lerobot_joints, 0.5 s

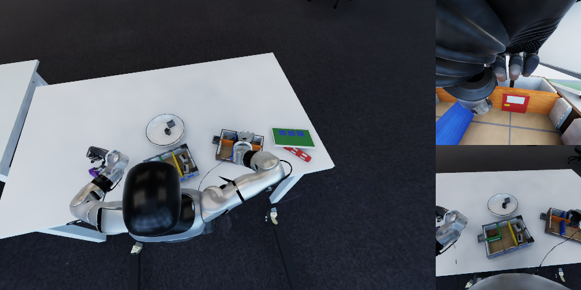R joints -89 -87 126 -24 32 44 -23, 304 -281 40, 11 -1 -99, -94 31 -11, 28, tips -12 -77 134, -12 -117 132, 0 -81 80, 14 -82 76, 29 -85 72. L joints -25 53 -48 -1 99 29 -86, 276 337 57, -39 76 -52, 89 45 -1, 33, tips -8 70 135, -10 115 132, 0 80 80, 14 84 74, 31 84 74. Camera -142 -125 831, 50 -6 -87, -14 -99 0
{"right_j1.pos": -89.4, "right_j2.pos": -87.1, "right_j3.pos": 125.7, "right_j4.pos": -23.5, "right_j5.pos": 32.5, "right_j6.pos": 44.0, "right_j7.pos": -23.2, "right_grip.pos": 30, "right_thumb_x.pos": -12.0, "right_thumb_y.pos": -76.7, "right_thumb_z.pos": 133.5, "right_index_x.pos": -12.3, "right_index_y.pos": -117.0, "right_index_z.pos": 131.6, "right_middle_x.pos": -0.1, "right_middle_y.pos": -80.7, "right_middle_z.pos": 80.0, "right_ring_x.pos": 14.2, "right_ring_y.pos": -82.4, "right_ring_z.pos": 76.0, "right_little_x.pos": 29.1, "right_little_y.pos": -84.6, "right_little_z.pos": 72.3, "left_j1.pos": -24.5, "left_j2.pos": 53.5, "left_j3.pos": -47.6, "left_j4.pos": -1.2, "left_j5.pos": 99.4, "left_j6.pos": 29.3, "left_j7.pos": -85.9, "left_grip.pos": 37, "left_thumb_x.pos": -7.5, "left_thumb_y.pos": 69.7, "left_thumb_z.pos": 134.8, "left_index_x.pos": -10.3, "left_index_y.pos": 115.2, "left_index_z.pos": 132.4, "left_middle_x.pos": -0.5, "left_middle_y.pos": 80.1, "left_middle_z.pos": 79.5, "left_ring_x.pos": 14.3, "left_ring_y.pos": 83.6, "left_ring_z.pos": 74.1, "left_little_x.pos": 30.7, "left_little_y.pos": 84.0, "left_little_z.pos": 74.4}

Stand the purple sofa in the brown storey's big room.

{"right_j1.pos": -89.4, "right_j2.pos": -87.1, "right_j3.pos": 125.7, "right_j4.pos": -23.5, "right_j5.pos": 32.5, "right_j6.pos": 44.0, "right_j7.pos": -23.2, "right_grip.pos": 34, "right_thumb_x.pos": -12.0, "right_thumb_y.pos": -77.0, "right_thumb_z.pos": 133.4, "right_index_x.pos": -12.2, "right_index_y.pos": -116.7, "right_index_z.pos": 131.5, "right_middle_x.pos": -0.1, "right_middle_y.pos": -80.6, "right_middle_z.pos": 80.1, "right_ring_x.pos": 14.2, "right_ring_y.pos": -82.4, "right_ring_z.pos": 76.0, "right_little_x.pos": 29.1, "right_little_y.pos": -84.6, "right_little_z.pos": 72.3, "left_j1.pos": -24.5, "left_j2.pos": 52.4, "left_j3.pos": -49.0, "left_j4.pos": 3.6, "left_j5.pos": 99.8, "left_j6.pos": 30.6, "left_j7.pos": -85.9, "left_grip.pos": 34, "left_thumb_x.pos": -7.8, "left_thumb_y.pos": 69.0, "left_thumb_z.pos": 135.0, "left_index_x.pos": -10.3, "left_index_y.pos": 115.3, "left_index_z.pos": 132.5, "left_middle_x.pos": -0.5, "left_middle_y.pos": 80.2, "left_middle_z.pos": 79.4, "left_ring_x.pos": 14.3, "left_ring_y.pos": 83.7, "left_ring_z.pos": 74.1, "left_little_x.pos": 30.7, "left_little_y.pos": 84.0, "left_little_z.pos": 74.4}
